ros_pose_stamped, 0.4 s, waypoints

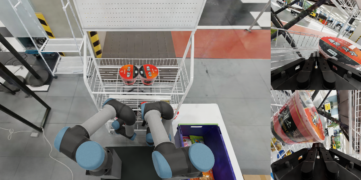R 488 -102 514, 97 -11 -22, 20 -21 96, 1. L 537 44 476, 71 -68 -20, -57 -71 41, 1. Camera -112 37 1817, 54 2 -84, 1 -100 -1
right_pose: {position: {x: 0.4881, y: -0.1017, z: 0.5145}, orientation: {x: 0.627, y: 0.465, z: 0.458, w: 0.425}}
right_gripper: {position: 0.0012}
left_pose: {position: {x: 0.5374, y: 0.0437, z: 0.4760}, orientation: {x: 0.763, y: -0.130, z: 0.523, w: 0.356}}
left_gripper: {position: 0.0013}

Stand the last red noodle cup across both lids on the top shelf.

right_pose: {position: {x: 0.4816, y: -0.0641, z: 0.5264}, orientation: {x: 0.607, y: 0.498, z: 0.446, w: 0.430}}
right_gripper: {position: 0.0000}
left_pose: {position: {x: 0.5171, y: 0.0748, z: 0.4714}, orientation: {x: 0.759, y: -0.097, z: 0.519, w: 0.381}}
left_gripper: {position: 0.0006}
